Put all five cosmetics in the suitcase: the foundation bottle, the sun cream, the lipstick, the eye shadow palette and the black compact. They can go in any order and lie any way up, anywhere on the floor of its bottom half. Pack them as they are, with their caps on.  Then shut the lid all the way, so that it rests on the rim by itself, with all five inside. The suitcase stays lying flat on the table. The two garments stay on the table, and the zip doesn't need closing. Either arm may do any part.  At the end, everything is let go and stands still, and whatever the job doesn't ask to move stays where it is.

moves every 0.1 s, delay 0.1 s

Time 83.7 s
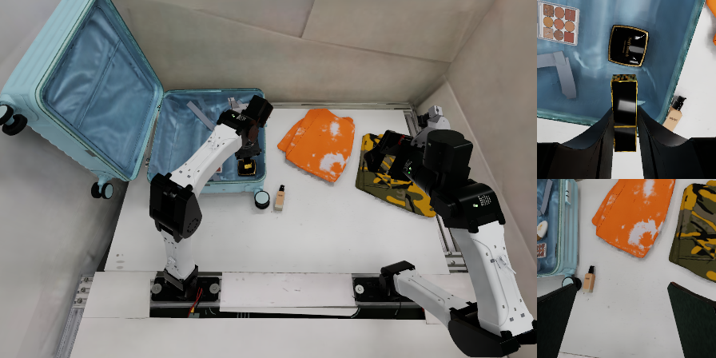C559 R572653357485546588595532500095 L480696394488585551598502521022

L496535578496518498490
L497548570497516498490
L498558565497515497490
L501559550498512496490
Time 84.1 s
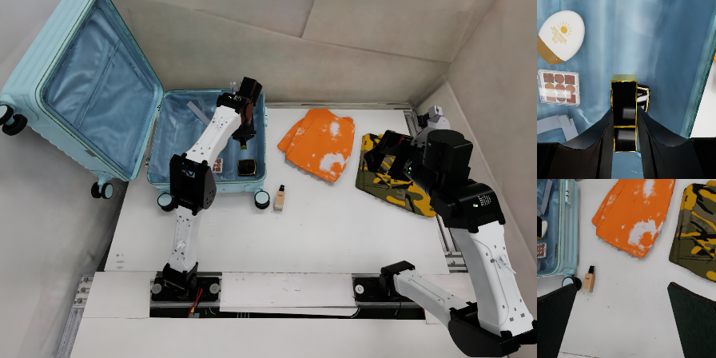C559 R572653357485546588595532500095 L476709417491587548599504510022

L505555542500510495490
L506544530502507495490
L509533525504506495490
L509526521505505494490
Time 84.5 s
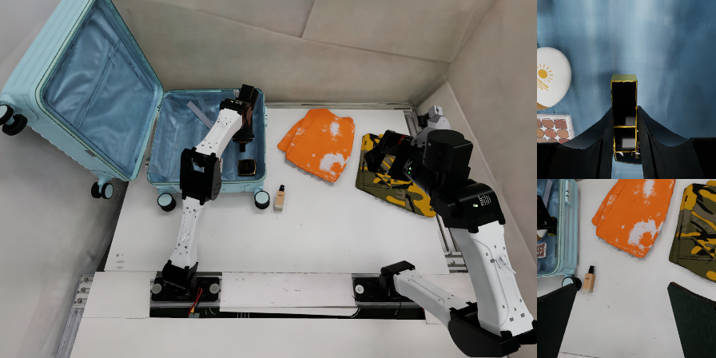C559 R572653357485546588595532500095 L475724425493589546600505505022

L507526516503504495490
L505525510501503495490
L504520508500503496490
L503516507500503496521
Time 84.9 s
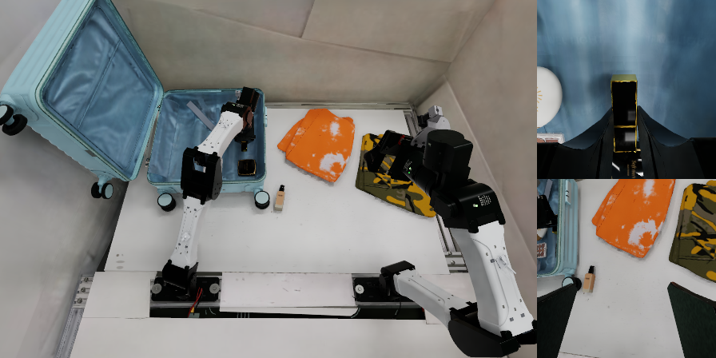C559 R572653357485546588595532500095 L476727427495587549600504505022

L503514506500503496521
L503514505499503496520
L503514505499503496500
L502514503499502497500
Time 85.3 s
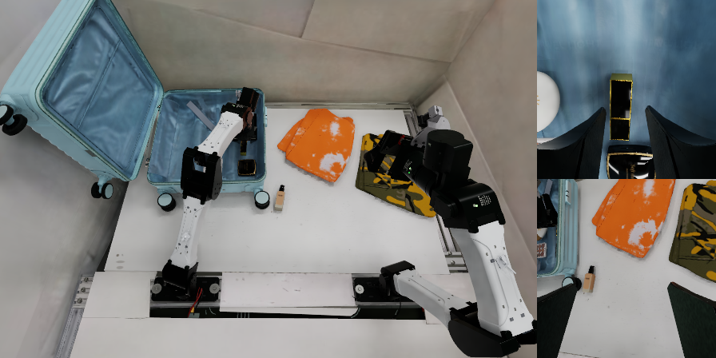C559 R572653357485546588595532500095 L477727428497587550600502503041

L501511501
L502506500
L502500501
L501498501
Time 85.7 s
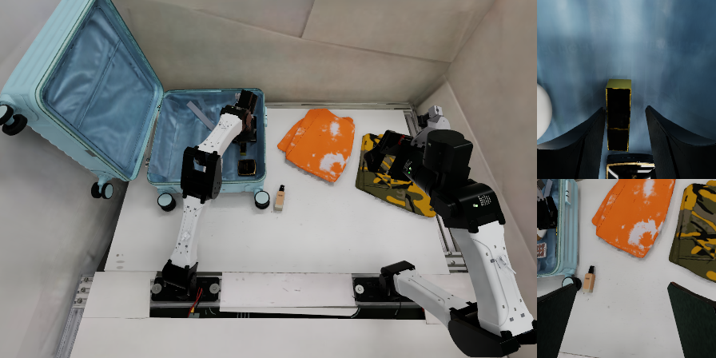C559 R572653357485546588595532500095 L477731428499588548600500502041

L501498500
L500498500
hold
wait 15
L501483498
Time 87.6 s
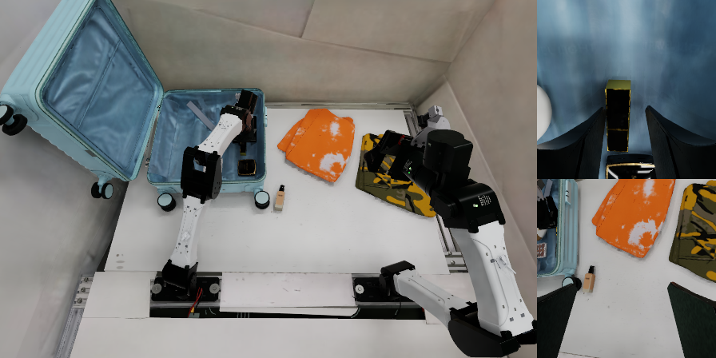C559 R572653357485546588595532500095 L477731428499588548600500502041

L501469496
L503444491504500498500
L505425486508500498500
L510414474510502498500
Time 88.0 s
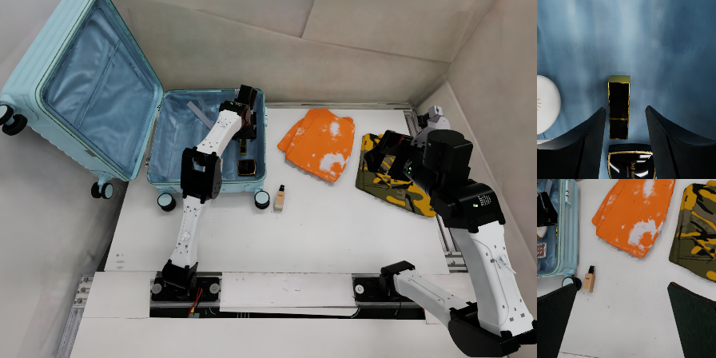C559 R572653357485546588595532500095 L476723428499587549600500502041

L516400467513503499500
L530409453513504500500
L539430440510504502500
L545467429504504504505
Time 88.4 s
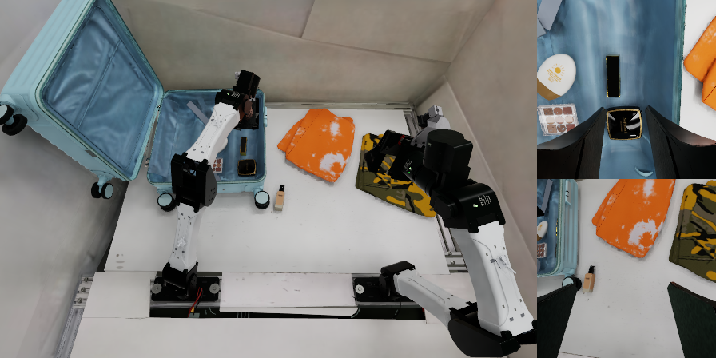C559 R572653357485546588595532500095 L483695417502579561600500498041

L547492427500503505505
L546513430496502507505
L544522434494501507500
L539530437491499510500
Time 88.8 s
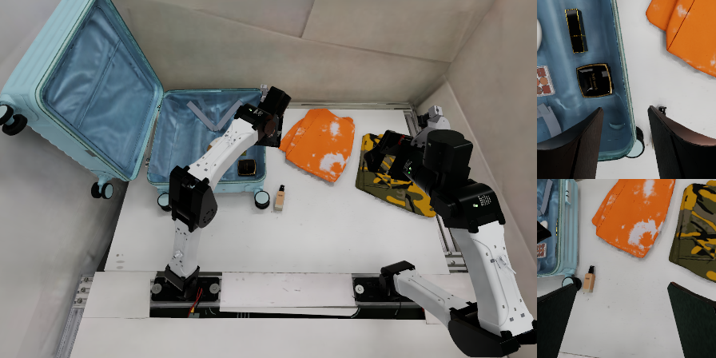C559 R572653357485546588595532500095 L501695395501581558599507488047

L534536436488498512500
L527548440485497514500
L522563444482496517500
L509567458483495516500
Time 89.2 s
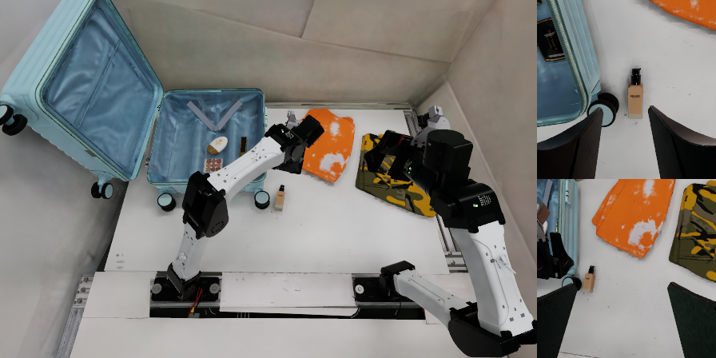C559 R572653357485546588595532500095 L514706375494588548597516483047

L498561469486495515500
L489545483492495509500
L483536490496496506500
L487526493498497504500
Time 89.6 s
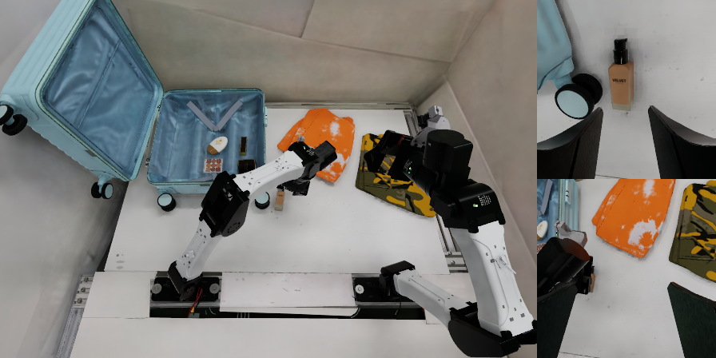C559 R572653357485546588595532500095 L514722368482591537595526483047

L493514498
L498503502502498499500
L498501502
L496501500
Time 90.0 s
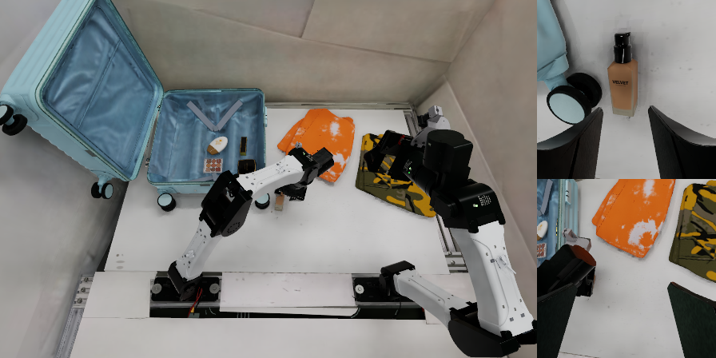C559 R572653357485546588595532500095 L513725367481591537595526483047

L495501499
L495501499
L496499500
L498496501
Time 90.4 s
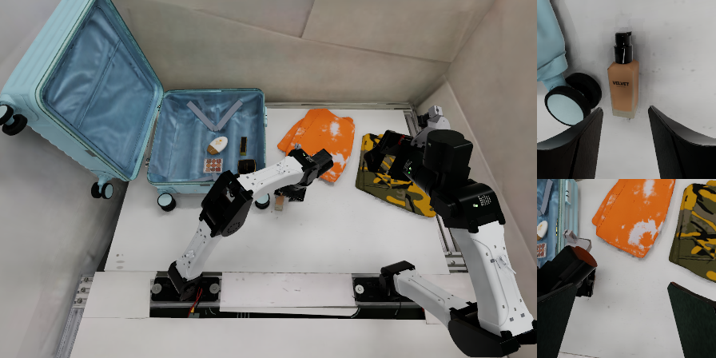C559 R572653357485546588595532500095 L512726367480591536595527484047

L499495502
L499495501
L499496501
L499497501
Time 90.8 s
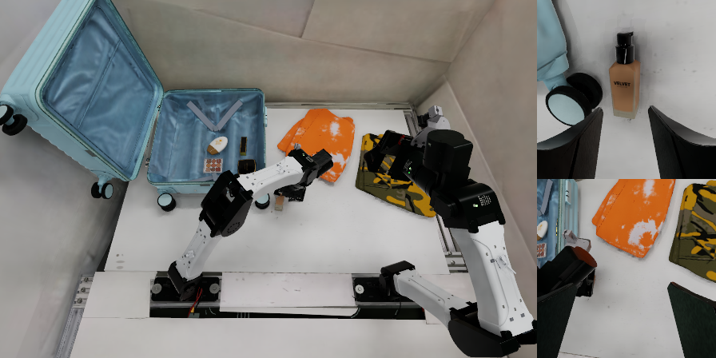C559 R572653357485546588595532500095 L512726367480591537595527484047

L499498501
hold
hold
hold
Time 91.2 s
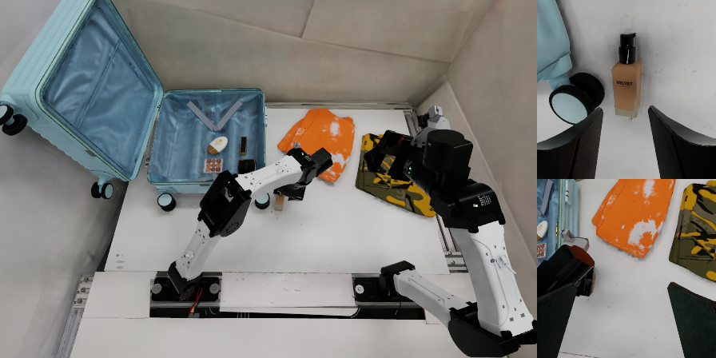C559 R572653357485546588595532500095 L512725367480591537595527485047

hold
L497512503
L494523508499499500500
L493531509
L496531511
L501525507
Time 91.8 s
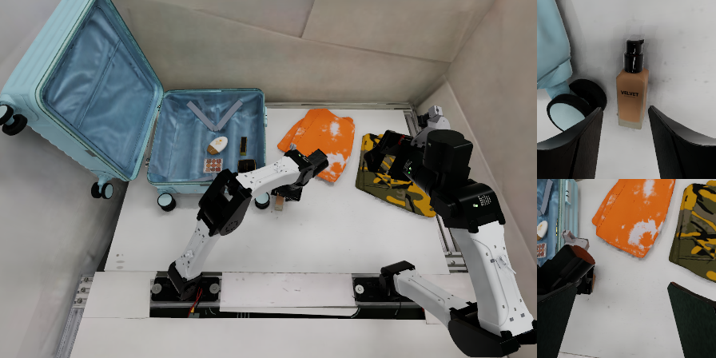C559 R572653357485546588595532500095 L509730369479591537596527488047

L504519503
L504515501
L502514499498502502500
L501514498497502502500
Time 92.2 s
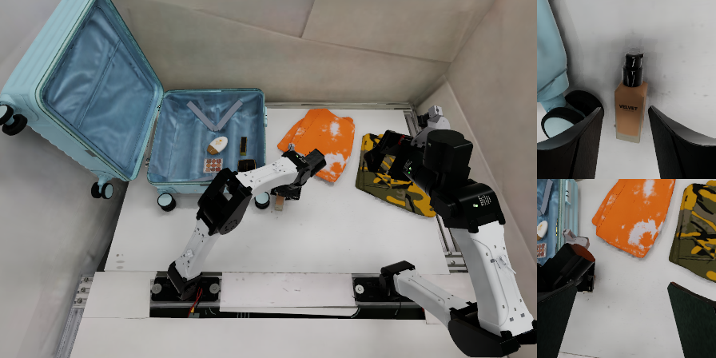C559 R572653357485546588595532500095 L510732371481590538596525489047

L500514497497502502500
L500514497497502502500
L500512497497502502500
L500509497498501502500
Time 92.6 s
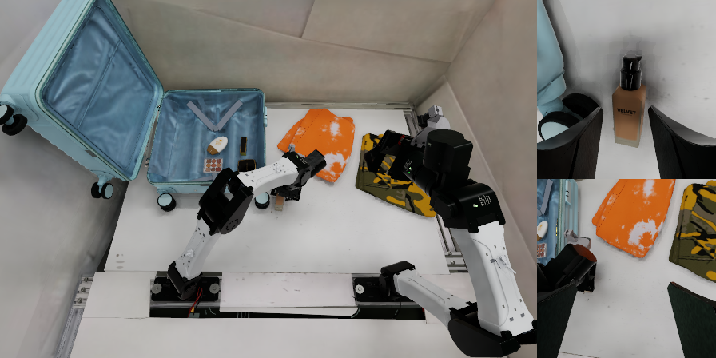C559 R572653357485546588595532500095 L510734371480591537596526487047

L501503498
L502499498
L502498499
L502498499
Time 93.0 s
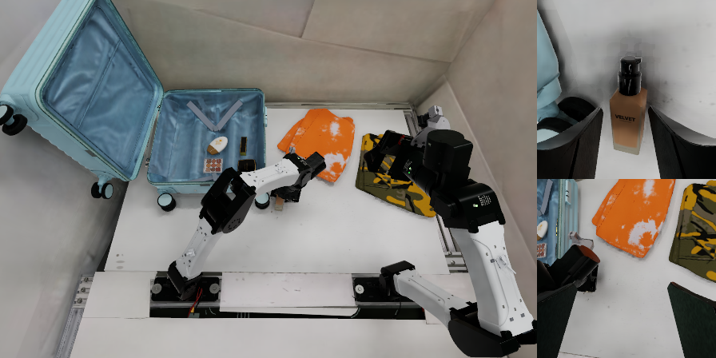C559 R572653357485546588595532500095 L509736370479591537595527486047

L501498499
L501498499
L501498499
L501498500
L500498500
L500498500
L500498500
L501498499
L501498500
L501498500
L500498500
L500498500
L501498500500500499460
L501498500500500499460
L500498501500500499464
L500499500500500500469
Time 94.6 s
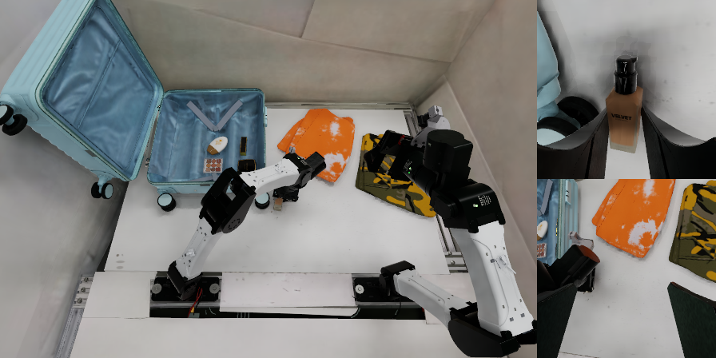C559 R572653357485546588595532500095 L509735370479591536595527486032

L500499500500500500469
L501499500500501500469
hold
L501484498
L502470495
L500444493501501499490
L497423492502502498470
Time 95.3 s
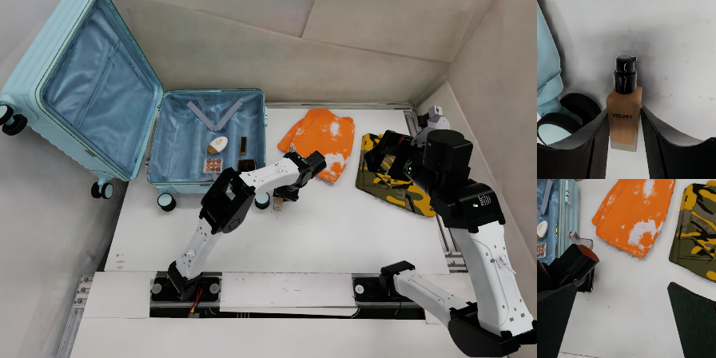C559 R572653357485546588595532500095 L510732370479591535595527486031

L484408493502504498470
L472402495502505499470
L451414501501507501490
L435428507499508503490
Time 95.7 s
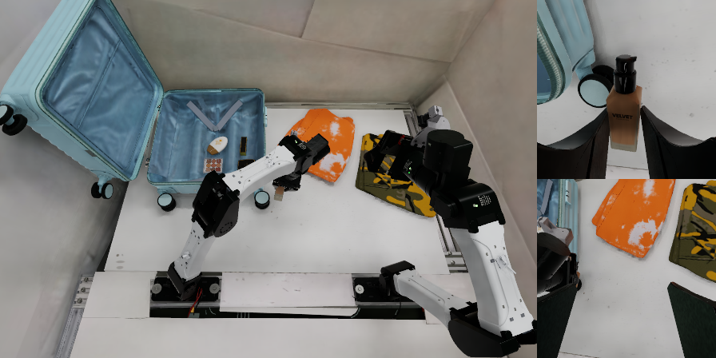C559 R572653357485546588595532500095 L508705369486591539596523482031

L419450516498509504490
L414463522498511504490
L416480525499513503490
L419492527499515503490
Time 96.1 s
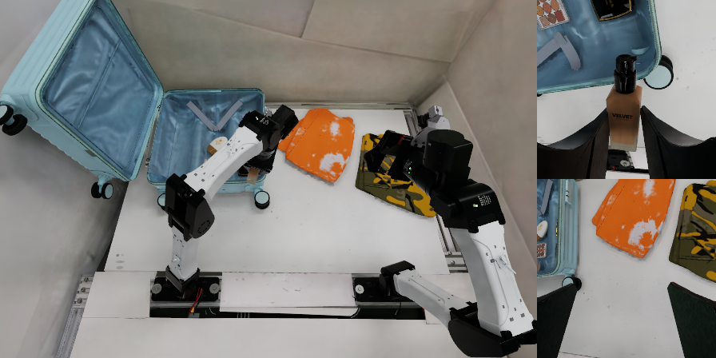C559 R572653357485546588595532500095 L481691374485591538595524478031

L425505533500517501490
L428511538502518500490
L431519541503518499490
L433522543505518499490
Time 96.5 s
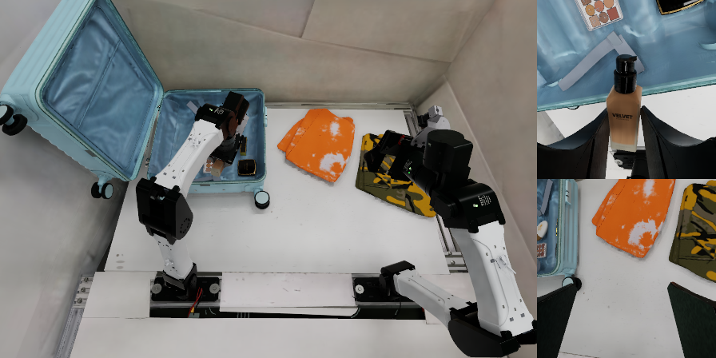C559 R572653357485546588595532500095 L455695382487593533592524469031

L437528545506517499490
L439532546507517499490
L444540547507516500490
L447550547506514500490
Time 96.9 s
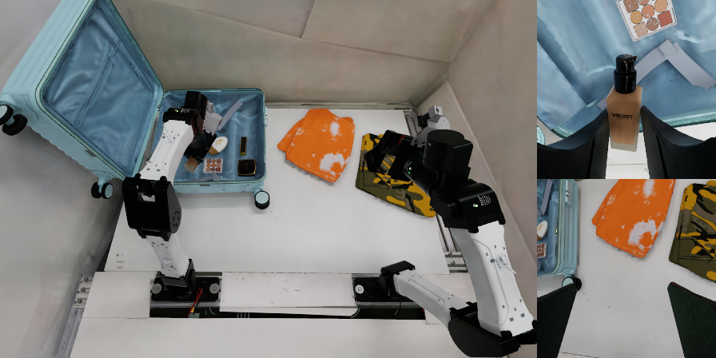C559 R572653357485546588595532500095 L434702391492593536589523461031

L459556541504512500490
L469555536504509500490
L481544529505507500490
L489534526506505500490
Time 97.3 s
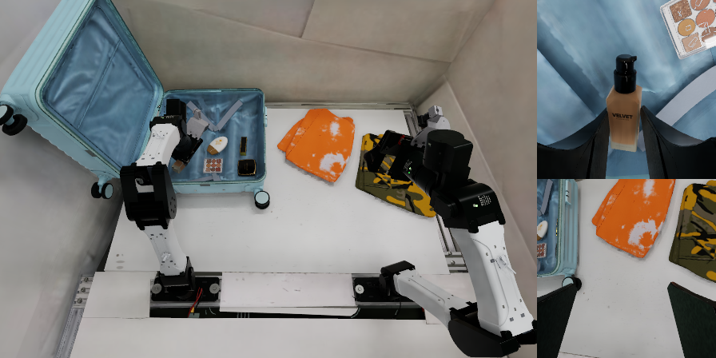C559 R572653357485546588595532500095 L422718398494593535586522455031

L493527521506504500490
L494524518505503500490
L494520514504502499490
L494515511503501499490
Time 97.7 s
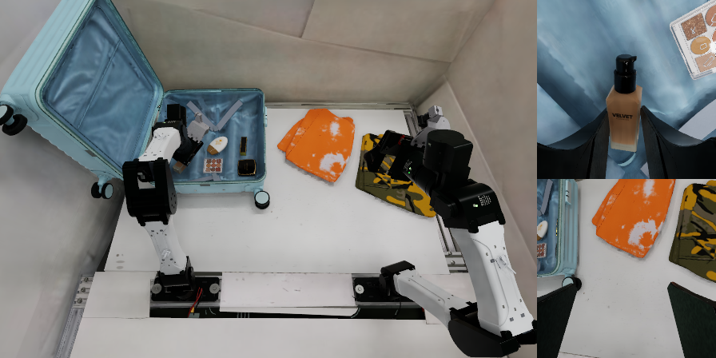C559 R572653357485546588595532500095 L421724401495592538585524453031

L495511509502500499518
L495510507502500500518
L496510507502501500518
L496510506
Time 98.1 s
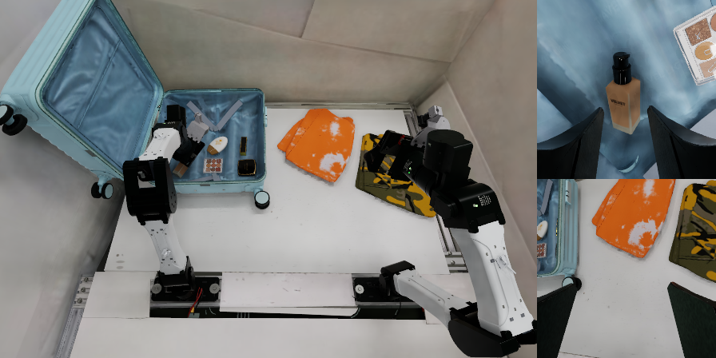C559 R572653357485546588595532500095 L421724402495592540585525453048

L496510504
L498510500
L499507499
L501502499
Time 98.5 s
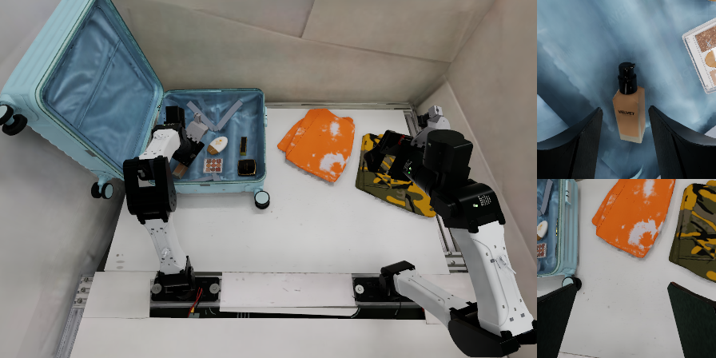C559 R572653357485546588595532500095 L420727403495592540585525453048

hold
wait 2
L500485494
L500472488
L497449478504499496500
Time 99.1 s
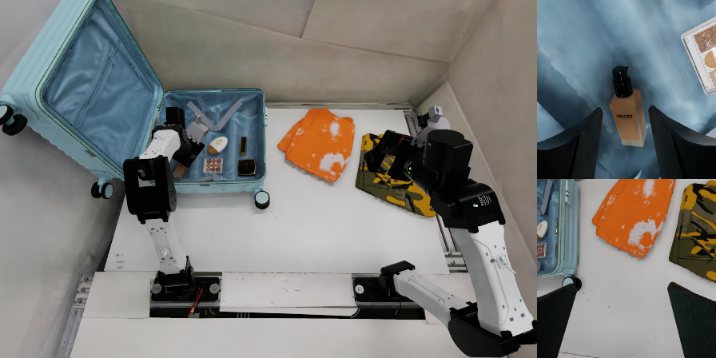C559 R572653357485546588595532500095 L420727403496592539585524452048

L495425470509498493500
L490406464518496487500
L489403458523495482500
L488413452527494477507
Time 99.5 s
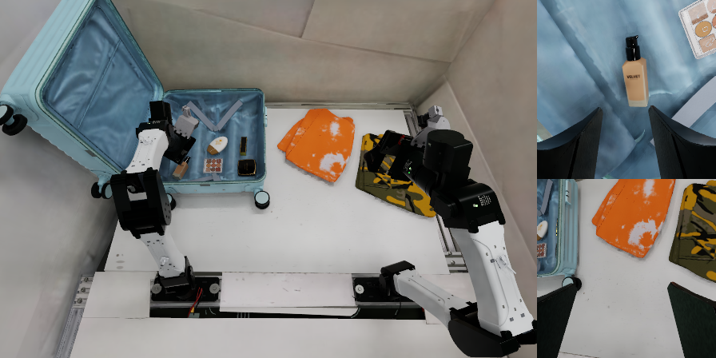C559 R572653357485546588595532500095 L415704395502585553589523460048

L489424452528494474507
L490432455531494472514
L490431461534493472509
L488431466538492473515
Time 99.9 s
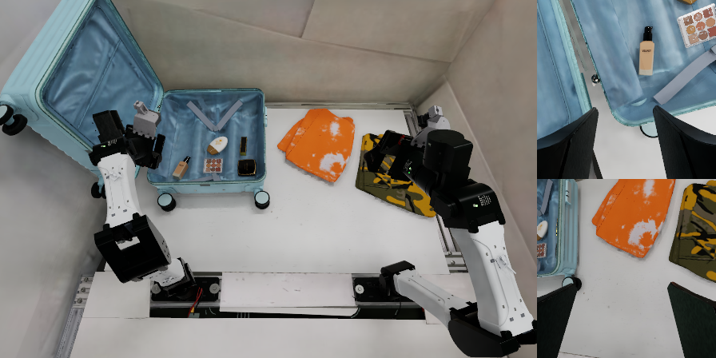C559 R572653357485546588595532500095 L406684379510565576597512477063

L486428468540492475509
L482427469542491477513
L478425469542491480508
L472424469541490483508
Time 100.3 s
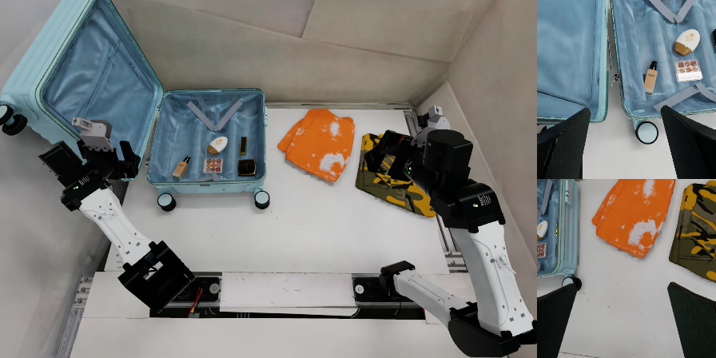C559 R572653357485546588595532500095 L395668367503530595600495498078

L467422469540490486500
L461422470537490489500
L457423471534490492500
L453425478528492495500
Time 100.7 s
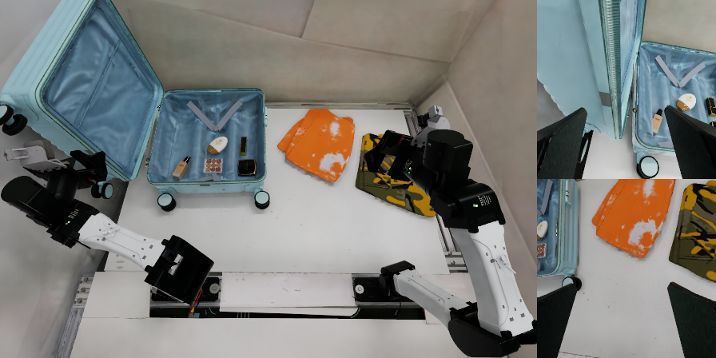C559 R572653357485546588595532500095 L380650356486495599597480513081

L449432483524493496500
L454441493516496498500
L460443500511498501500
L473452505507499503500
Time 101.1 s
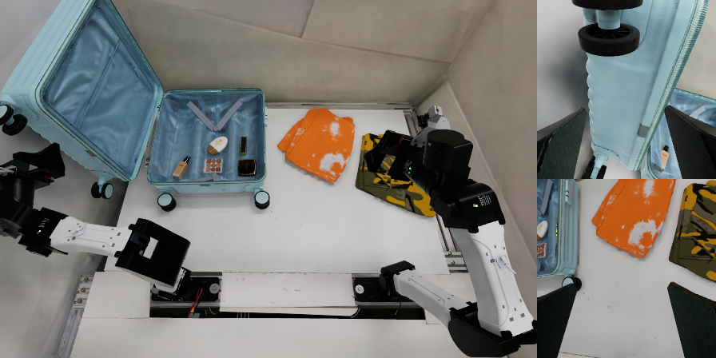C559 R572653357485546588595532500095 L363637353480481596595473514081

L479463507505499503500
L487477505504498500500
L493485504504498499500
L498487503503498499500
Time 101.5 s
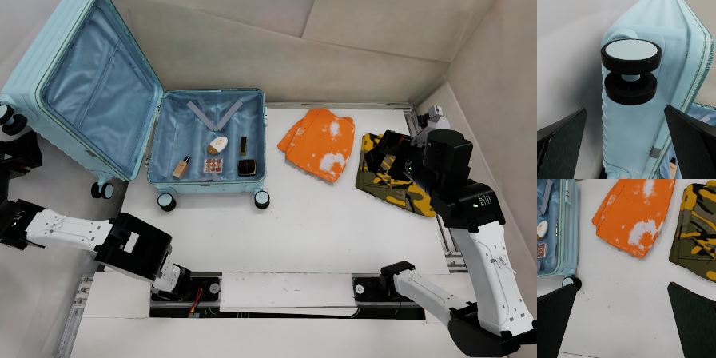C559 R572653357485546588595532500095 L357632355481479596596475513081

L499486502503498500500
L498486502503498500500
L498486502503498500500
L498488501503498500500
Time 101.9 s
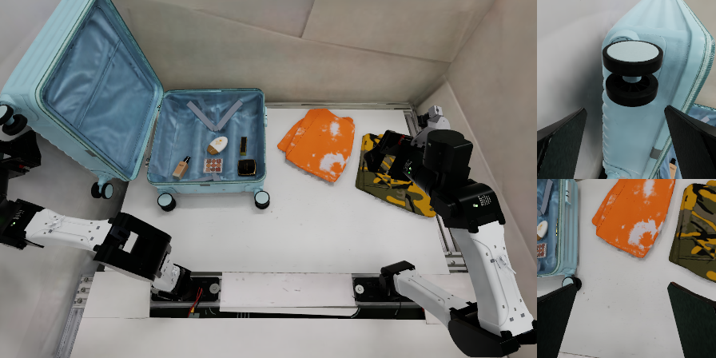C559 R572653357485546588595532500095 L357630355481478596596476513081

L498493501502498499500
L499498502
hold
hold
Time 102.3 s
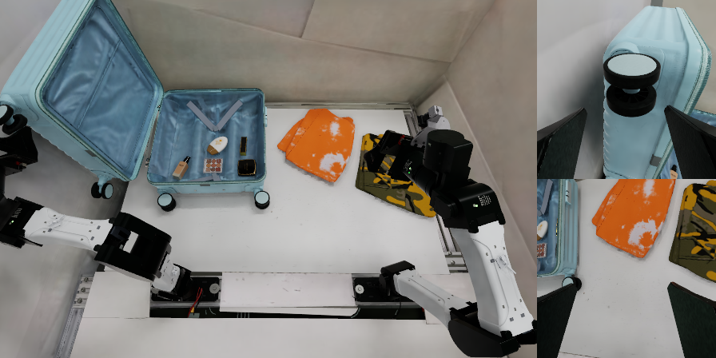C559 R572653357485546588595532500095 L357628355479476595596475515081

hold
hold
hold
hold
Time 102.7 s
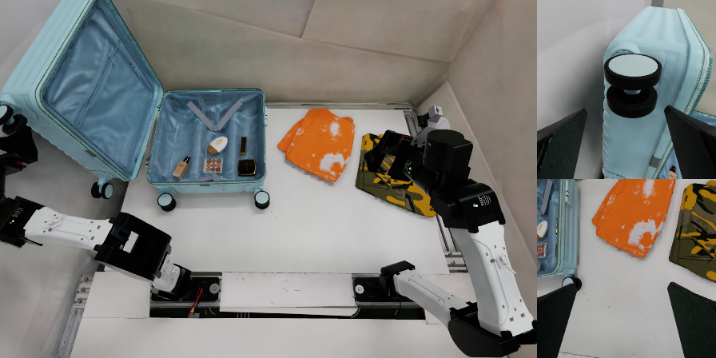C559 R572653357485546588595532500095 L357628355479476595595474515081

hold
hold
L502497510505505501495
L502494521509511502495
L501493527510512502493
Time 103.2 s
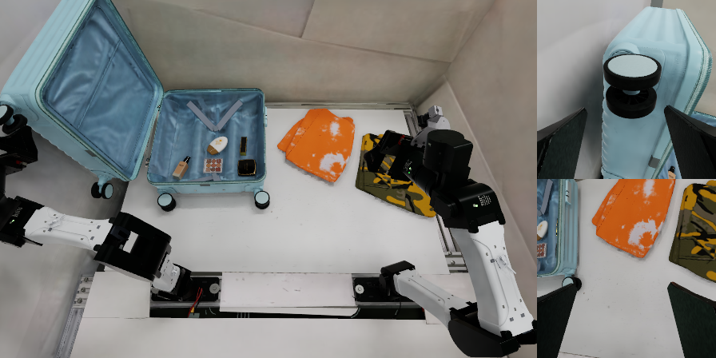C559 R572653357485546588595532500095 L357628357482474595596474511077

L499492527509510502500
L502490515506505502500
L505486506505502504500
L504488500504500504500
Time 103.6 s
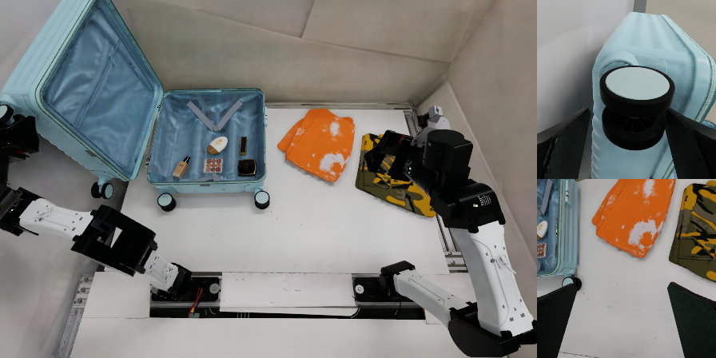C559 R572653357485546588595532500095 L356628365490469595596472501073

L502493498503499503500
L501496499
L501497499
L500498499
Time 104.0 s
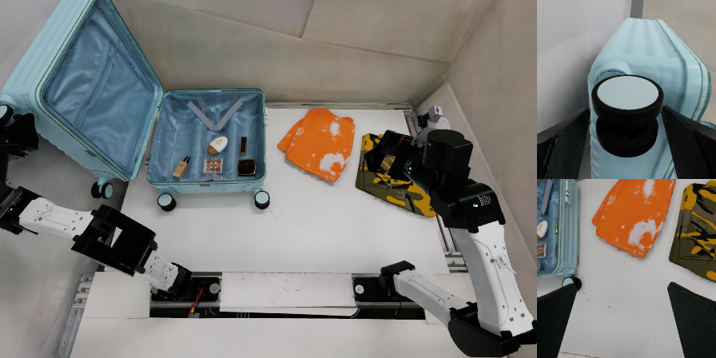C559 R572653357485546588595532500095 L357626365491467594597474501073

hold
hold
hold
L500502500
